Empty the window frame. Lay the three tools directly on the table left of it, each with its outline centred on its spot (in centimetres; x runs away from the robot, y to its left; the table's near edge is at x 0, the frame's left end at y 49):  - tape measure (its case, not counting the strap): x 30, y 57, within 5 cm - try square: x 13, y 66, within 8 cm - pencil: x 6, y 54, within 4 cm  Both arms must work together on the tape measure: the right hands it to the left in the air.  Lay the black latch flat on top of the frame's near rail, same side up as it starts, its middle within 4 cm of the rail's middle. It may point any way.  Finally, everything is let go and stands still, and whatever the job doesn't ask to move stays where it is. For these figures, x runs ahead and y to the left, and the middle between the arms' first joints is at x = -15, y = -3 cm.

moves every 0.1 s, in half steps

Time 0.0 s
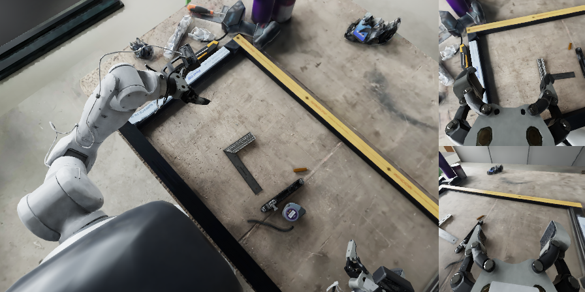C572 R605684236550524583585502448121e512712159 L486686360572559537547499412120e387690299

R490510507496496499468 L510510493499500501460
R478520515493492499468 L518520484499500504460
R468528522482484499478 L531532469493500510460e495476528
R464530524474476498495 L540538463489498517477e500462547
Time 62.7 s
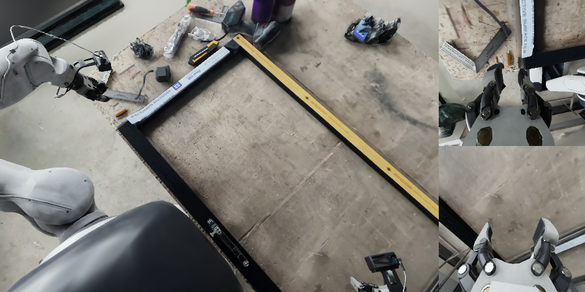C572 R607708217494592538599500516090e561645132 L398707361535593511555489417028e353618284

hold
hold
hold
hold
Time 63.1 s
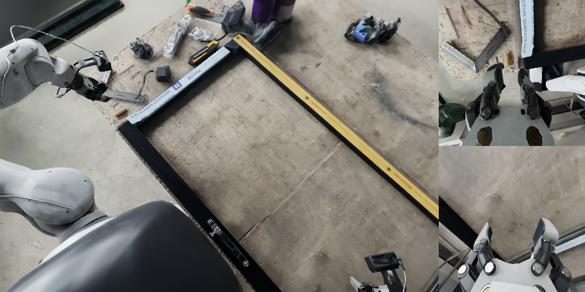C572 R607708217494592538599500516090e561645132 L398707361535593511555489417028e353618284

hold
hold
hold
hold
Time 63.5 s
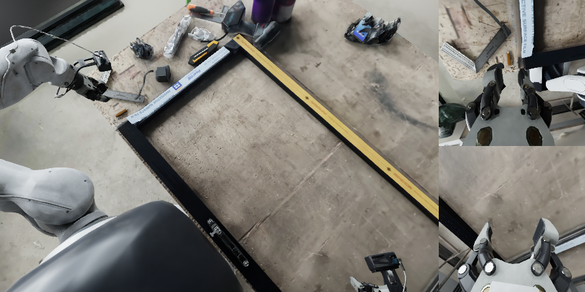C572 R607708217494592538599500516090e561645132 L398707361535593511555489417028e353618284

hold
hold
hold
hold
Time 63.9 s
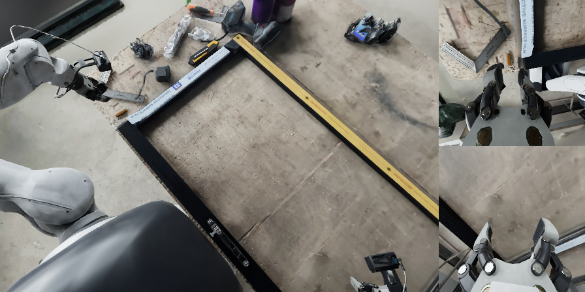C572 R607708217494592538599500516090e561645132 L398707361535593511555489417028e353618284

done
